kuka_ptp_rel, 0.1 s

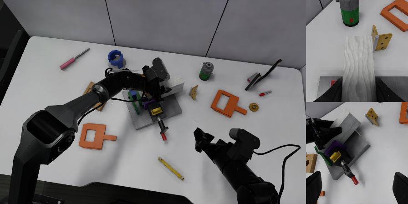R joints 23 63 -35 13 19 29, 284 -178 220, 67 35 -65, -10 -83 -55, 81. L joints -27 132 -100 -48 29 69, 491 -28 96, 38 -60 -71, -85 -52 -1, 35. Camera 101 -46 870, 38 6 -92, 16 -99 0

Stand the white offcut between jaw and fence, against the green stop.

R: GRIP(80.9)
L: GRIP(0.0)
